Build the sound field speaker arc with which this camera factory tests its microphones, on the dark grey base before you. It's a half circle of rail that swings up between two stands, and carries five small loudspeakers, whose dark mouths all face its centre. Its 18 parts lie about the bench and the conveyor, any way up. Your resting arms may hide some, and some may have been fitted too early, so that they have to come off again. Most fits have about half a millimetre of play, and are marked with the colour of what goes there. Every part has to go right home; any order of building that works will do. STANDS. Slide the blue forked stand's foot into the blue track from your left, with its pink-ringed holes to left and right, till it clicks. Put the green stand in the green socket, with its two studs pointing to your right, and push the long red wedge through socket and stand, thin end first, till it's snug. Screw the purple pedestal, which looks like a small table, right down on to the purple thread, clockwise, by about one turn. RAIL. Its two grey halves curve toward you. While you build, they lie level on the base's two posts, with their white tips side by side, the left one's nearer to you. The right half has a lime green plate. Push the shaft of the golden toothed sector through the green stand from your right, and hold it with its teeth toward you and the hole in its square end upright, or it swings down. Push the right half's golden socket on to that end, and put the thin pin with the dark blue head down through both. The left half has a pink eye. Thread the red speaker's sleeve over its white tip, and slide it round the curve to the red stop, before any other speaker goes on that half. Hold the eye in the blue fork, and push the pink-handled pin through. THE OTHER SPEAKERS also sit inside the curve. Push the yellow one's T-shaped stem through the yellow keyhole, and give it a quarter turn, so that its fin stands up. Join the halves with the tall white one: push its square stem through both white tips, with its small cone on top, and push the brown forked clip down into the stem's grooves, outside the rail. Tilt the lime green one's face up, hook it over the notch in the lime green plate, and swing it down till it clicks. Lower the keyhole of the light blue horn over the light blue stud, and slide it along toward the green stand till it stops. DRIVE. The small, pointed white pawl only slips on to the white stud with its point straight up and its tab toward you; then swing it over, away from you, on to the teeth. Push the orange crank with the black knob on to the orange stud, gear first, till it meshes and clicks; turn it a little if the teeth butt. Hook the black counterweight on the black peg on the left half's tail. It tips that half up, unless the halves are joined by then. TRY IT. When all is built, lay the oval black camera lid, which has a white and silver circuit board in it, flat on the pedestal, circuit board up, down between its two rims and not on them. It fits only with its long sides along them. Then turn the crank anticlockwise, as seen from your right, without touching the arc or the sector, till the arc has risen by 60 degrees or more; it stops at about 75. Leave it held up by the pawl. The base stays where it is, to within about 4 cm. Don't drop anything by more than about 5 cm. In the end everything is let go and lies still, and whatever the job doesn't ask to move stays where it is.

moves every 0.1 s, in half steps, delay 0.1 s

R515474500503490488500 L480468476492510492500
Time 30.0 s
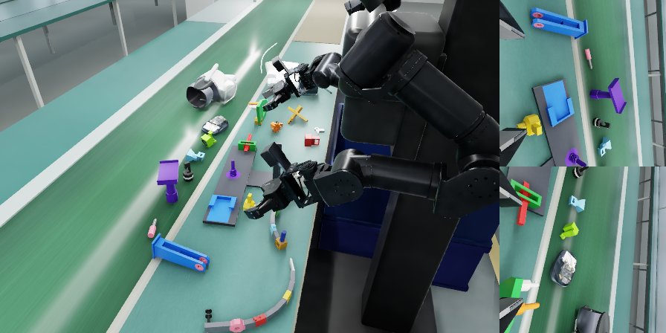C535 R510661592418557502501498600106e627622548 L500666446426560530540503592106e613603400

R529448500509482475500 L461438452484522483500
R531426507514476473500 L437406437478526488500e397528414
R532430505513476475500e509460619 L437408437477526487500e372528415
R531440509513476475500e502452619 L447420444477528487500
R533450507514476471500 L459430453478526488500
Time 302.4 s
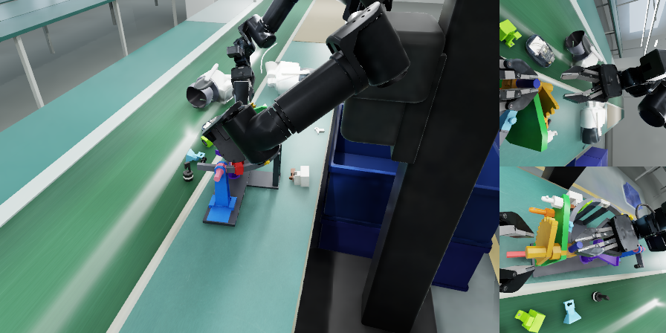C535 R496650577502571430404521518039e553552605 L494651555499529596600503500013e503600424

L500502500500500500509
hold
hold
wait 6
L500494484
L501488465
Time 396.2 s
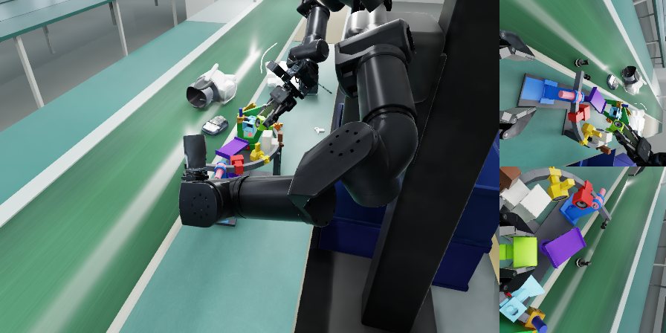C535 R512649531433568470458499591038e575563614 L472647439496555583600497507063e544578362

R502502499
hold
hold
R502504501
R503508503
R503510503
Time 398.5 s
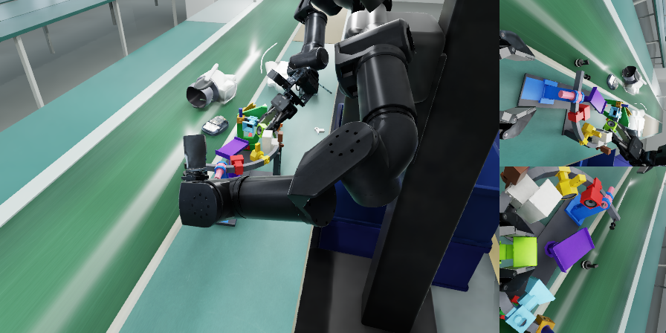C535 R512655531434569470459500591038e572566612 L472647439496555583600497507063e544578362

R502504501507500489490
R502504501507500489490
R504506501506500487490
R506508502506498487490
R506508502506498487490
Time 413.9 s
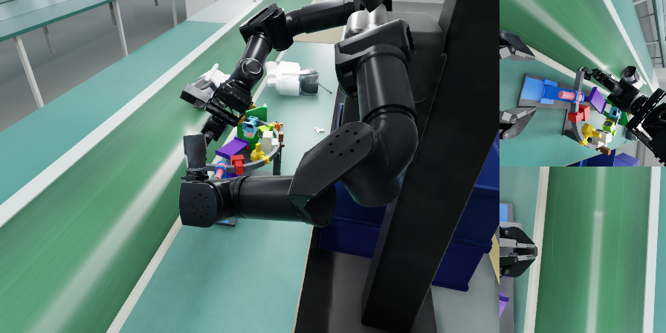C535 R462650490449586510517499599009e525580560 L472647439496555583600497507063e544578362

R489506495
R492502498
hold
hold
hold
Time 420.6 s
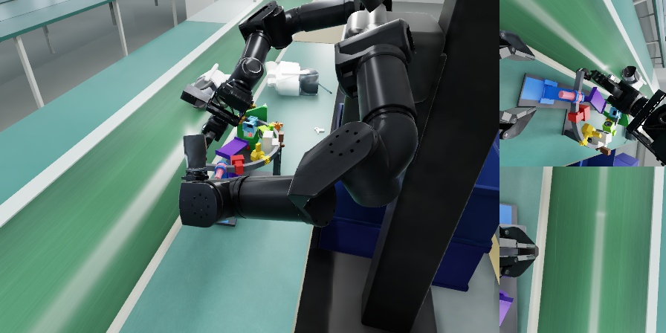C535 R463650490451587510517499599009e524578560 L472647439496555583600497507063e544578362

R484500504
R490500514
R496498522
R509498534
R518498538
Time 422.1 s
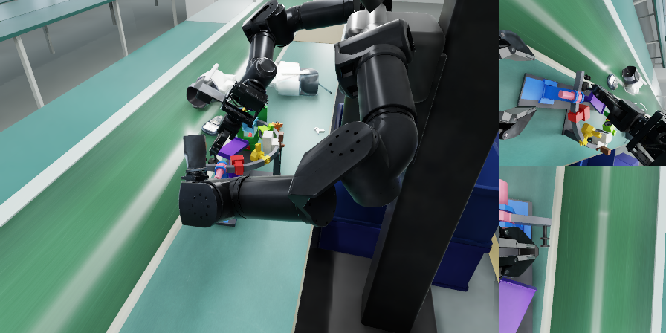C535 R474651491451587509517499599009e525578565 L472647439496555583600497507063e544578362

R496502491e490486485
R493498488
R494500490
R494502490
R494502490
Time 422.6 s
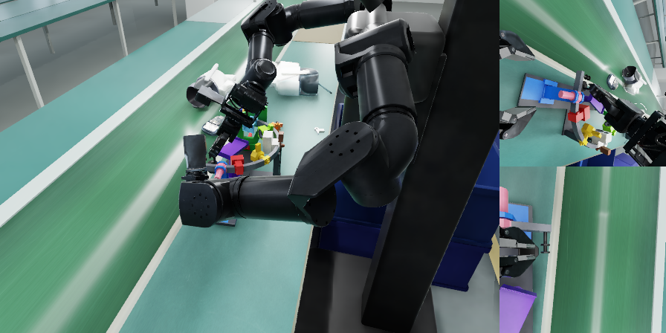C535 R473651489451587510517499599009e524577562 L472647439496555583600497507063e544578362

R498500493
hold
hold
hold
R496502501499502498491
R491502504
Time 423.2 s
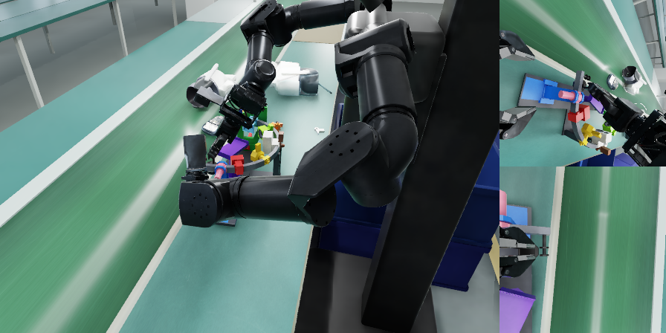C535 R472651488451587510517499599009e524577561 L472647439496555583600497507063e544578362

R489498503
R491498502
R489498501
R489498501
R489496501
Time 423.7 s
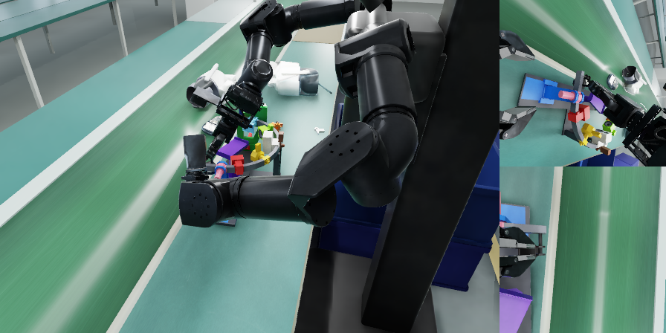C535 R471652488452587510518499598009e524577560 L472647439496555583600496507063e544578362

R490496499
R487496501
R485498502
R489498503
R489498503
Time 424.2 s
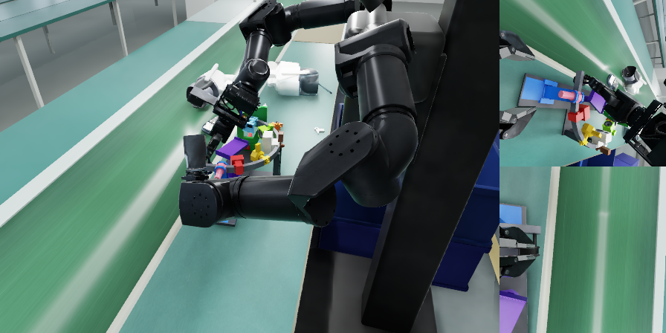C535 R468652489452587509518499598009e523576560 L472647439496555583600496507063e544578362

R487498503
R487496503
R493496502
R496496501
R496498501
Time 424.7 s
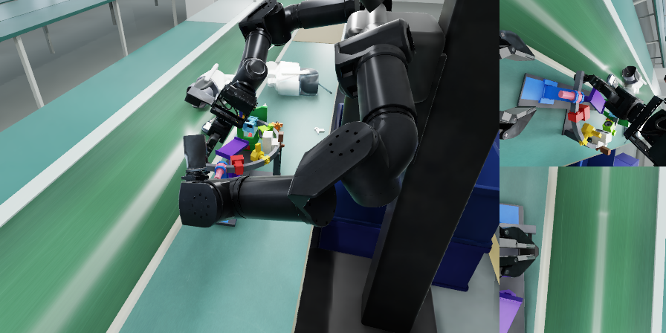C535 R467651489452587509518499598009e523576559 L472647439496555583600496507063e544578362

R498498501
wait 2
R498502501
R498508501
R498512499
R502514501501500498491
R504512501
R504512501
R502510501
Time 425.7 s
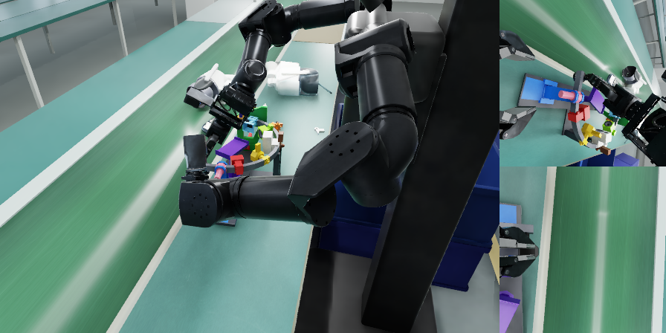C535 R466653489452587509518499598009e523576559 L472647439496555583600496507063e544578362

R502508499
R502504499
R504504501
R504504501
R504504501
R502504501
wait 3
R500500500500500500514
R500500500500500500510
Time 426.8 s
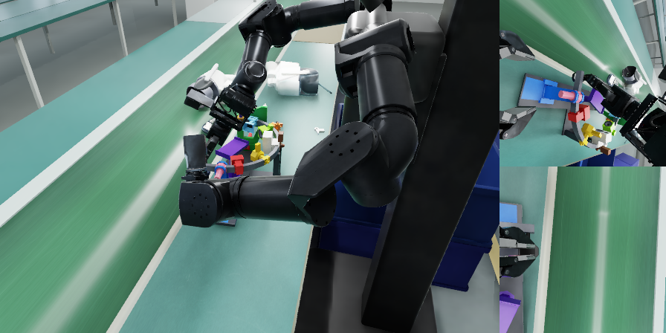C535 R466654489452587510518499598010e523577559 L472647439496555583600496507063e544578362

R500500500500500500508
hold
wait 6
R509482498
R519466497
R541458516499500502500
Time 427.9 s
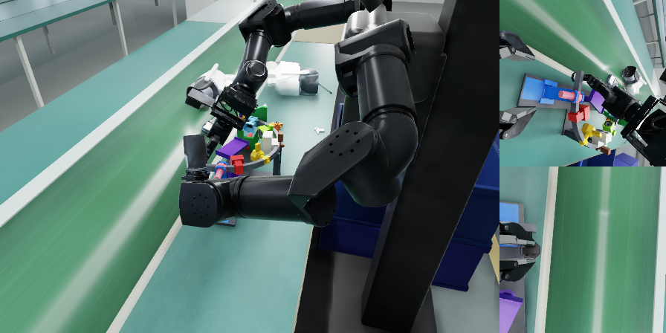C535 R468652489453587510518498598018e524576561 L472647439496555583600496507063e544578362

R558462539498498506500
R582472570499496510500
R599480592501496511500
R609486601502496509500e552470606
R609484601501496511500e558464599
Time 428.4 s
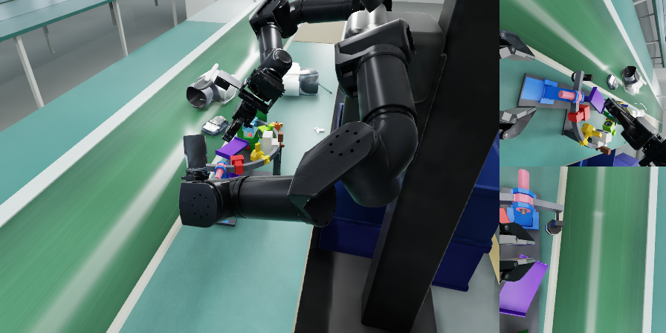C535 R486644503445583509516500599018e531574579 L472647439496555583600496507063e544578362

R607482600503494513500
R611486603501496511500
R611486601502498509500
R611486603502498509500e632478594
R611492601502498509500
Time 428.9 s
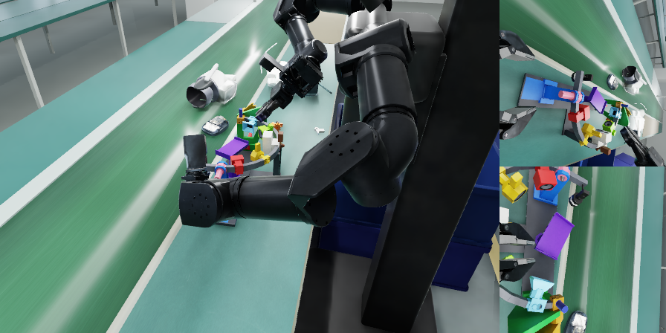C535 R511639527434575506510501599018e555569602 L472647439496555583600496507063e544578362

R611496603502498507500
R607522600502500507500
R601542600502504509500
R603566601502506507500
R602576603502508509500e761472402
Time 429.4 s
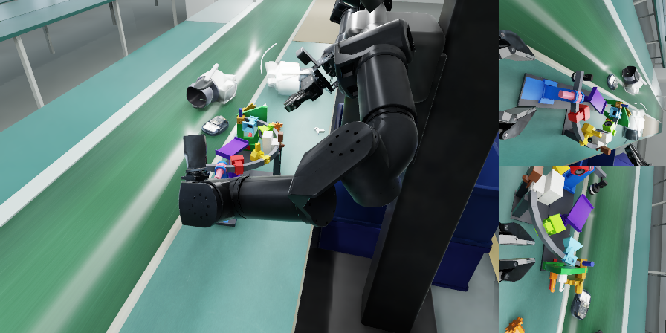C535 R535642548426567501502501600018e607564613 L472647439496555583600496507063e544578362

R613588608503506505500e674460409
R621594604502504501500
R607584594503502505500
R604584591504500507500
R598580589502498507500
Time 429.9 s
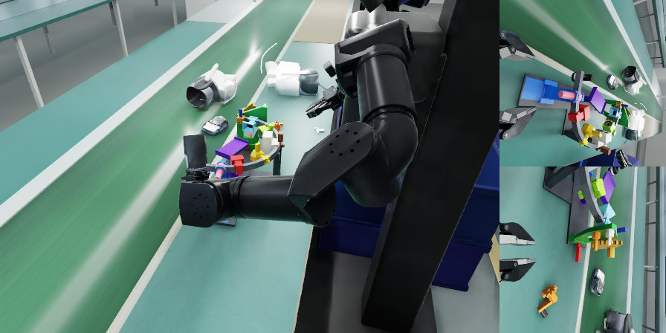C535 R559661571420560501502501600018e644560597 L472647439496555583600496507063e544578362

R593578590504498509500e543554448
R586574586504500509500e542570437
R583572583504502509500
R561558571504500509500
R548548559504500507500
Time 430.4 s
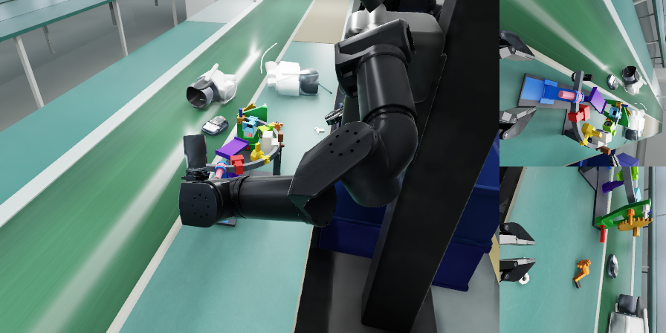C535 R582678590415553499499500600018e652573585 L472647439496555583600496507063e544578362

R528532541502502507500
R523526531
R508514515
R502506507
hold
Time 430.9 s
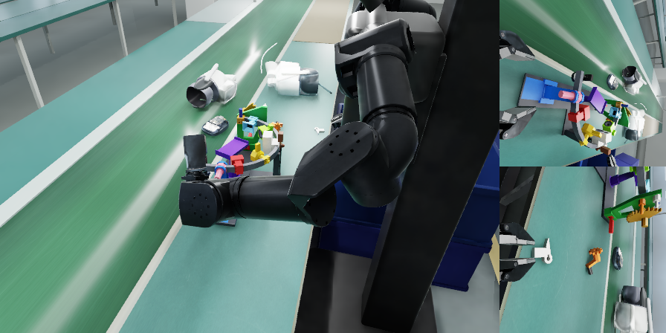C535 R589685598414551500499499600018e652584580 L472647439496555583600496507063e544578362

hold
hold
hold
R487506501499500502523
R475512501499500502523
R468516502499500502516
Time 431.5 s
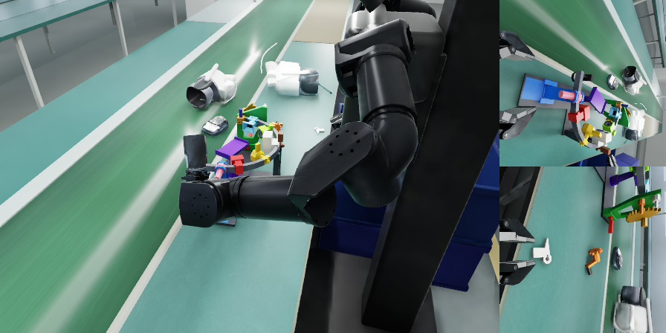C535 R588686598413550500499499600031e651585579 L472647439496555583600496507063e544578362

R468516502499500502505
R467518499
R465518499
R471514500
R479510500
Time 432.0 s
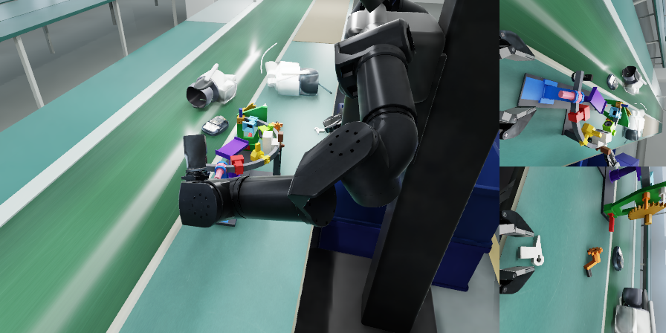C535 R580690598413549500499500600041e649589579 L472647439496555583600496507063e544578362

R487508501
R490506499
R494504500
hold
hold
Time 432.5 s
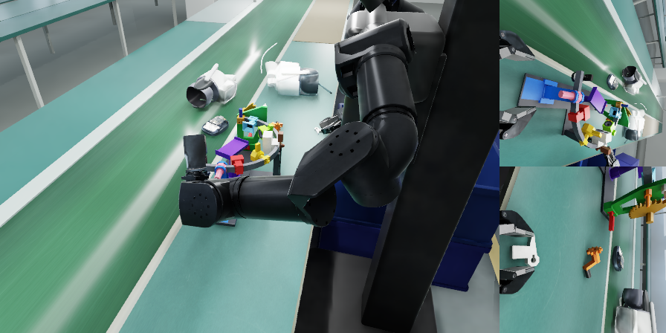C535 R577691598413549500499499600041e648591579 L472647439496555583600496507063e544578362

hold
hold
R501500498500500500466
R500500500500500500466
R500500500500500500476
R500500500500500500491
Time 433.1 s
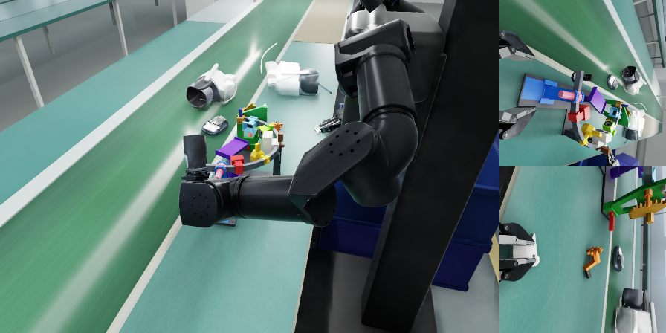C535 R577691598413549500499500600017e648590580 L472647439496555583600496507063e544578362

R500500500500500500491
R500500500500500500491
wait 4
R500472500
R500446500
R482440491484500500490
R463450477466500501490
R439448465453500504490
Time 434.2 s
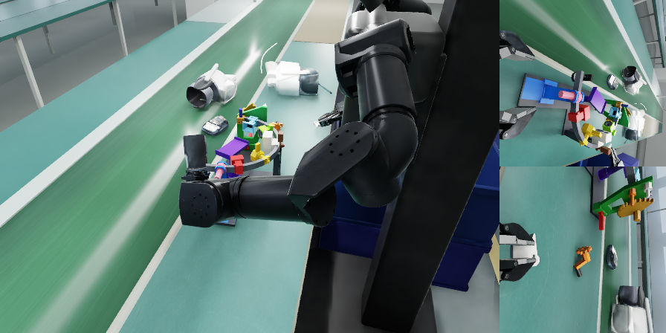C535 R574683597413549497501508600017e648582585 L472647439496555583600496507063e544578362

R430448462447502504490
R425444456445502505490e477470537
R425444456445502505490e479476530
R424444460444502507490
R423444462444502507490
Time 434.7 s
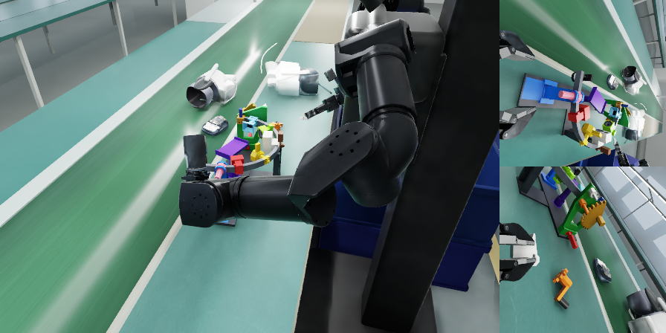C535 R557670588410539479504554584017e643574594 L472647439496555583600496507063e544578362

R423444464446502506490
R421442464446502506490
R421442464446504508490
R419440463446504508490
R420442466448502508490
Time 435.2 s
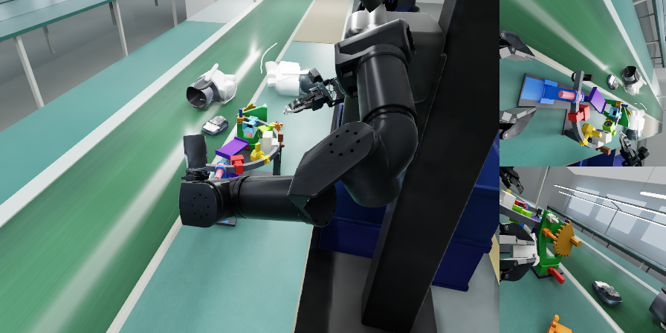C535 R539657579408521468505589546017e636574600 L472647439496555583600496507063e544578362

R424444467450502507490e484532500
R435454474457502507490e489534493
R443458480465504507490
R458470486476504506490
R468476489482502505490
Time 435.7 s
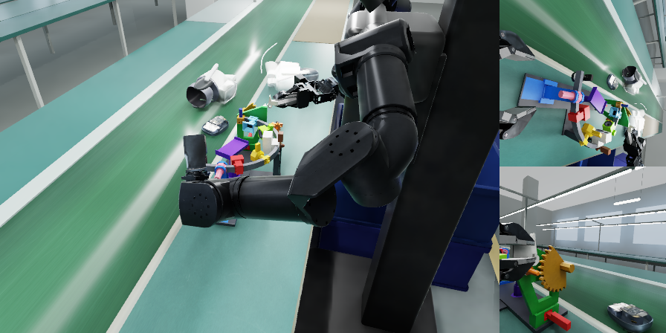C535 R524646571406504466501600509017e633580600 L472647439496555583600496507063e544578362

R483488493489500501490
R492494500
hold
hold
hold
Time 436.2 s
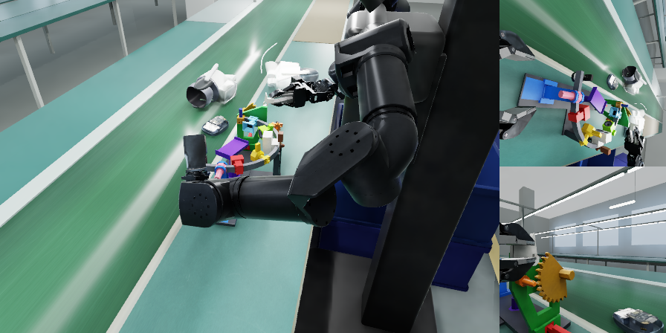C535 R521644570406501466501600502017e632583599 L472647439496555583600496507063e544578362

Re518516480
Re534532460
R500500508e539542449
R498500506e534544443
Re534548437
Re532552430
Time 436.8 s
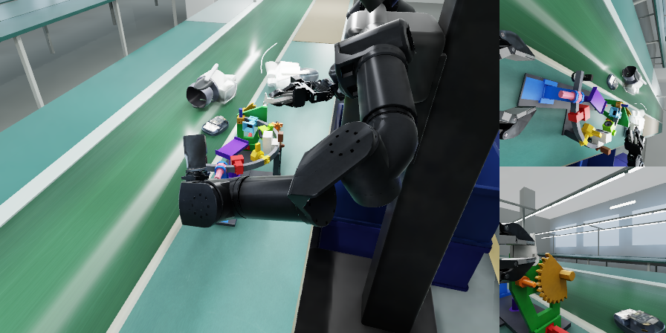C535 R520644570406501465500600502017e638589592 L472647439496555583600496507063e544578362

R501502502e528556423
R503502503e522558419
R503504503e517558417
R503506503e508560417
R502504501e501560415
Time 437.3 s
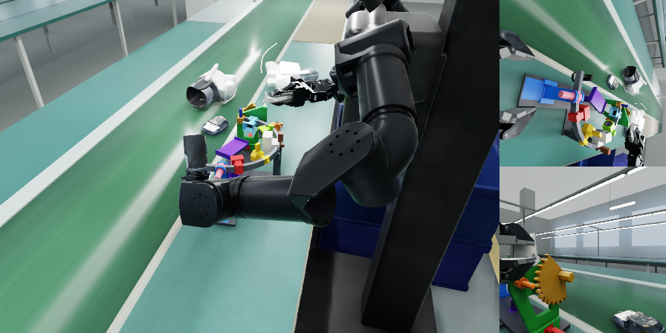C535 R520644570406500465500600502017e642599578 L472647439496555583600496507063e544578362

R502504501e495560414
R502504499e489556418
R504506499
R505506497
R505508495
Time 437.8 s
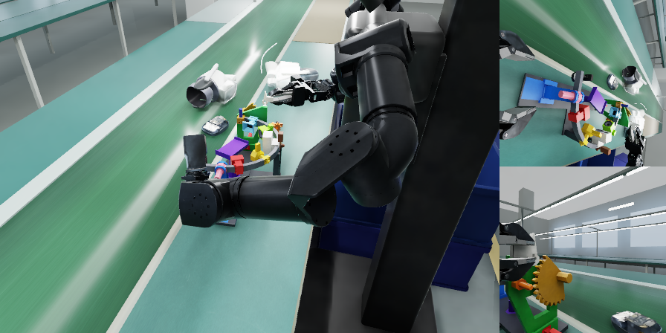C535 R520643571406500466499600502017e641608566 L472647439496555583600496507063e544578362

R504506495
R501504498
hold
hold
hold
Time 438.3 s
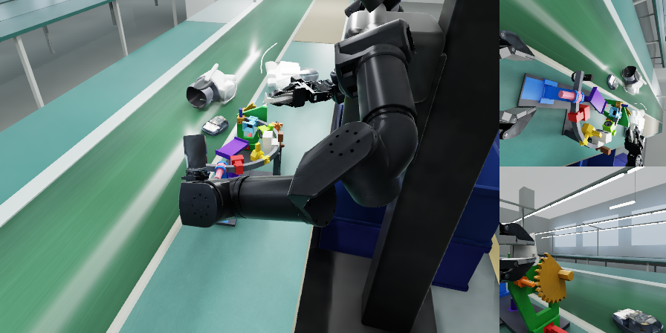C535 R520644570406501466500600502017e641609564 L472647439496555583600496507063e544578362

hold
hold
hold
R501502502498500501490
R500502506
R498502499
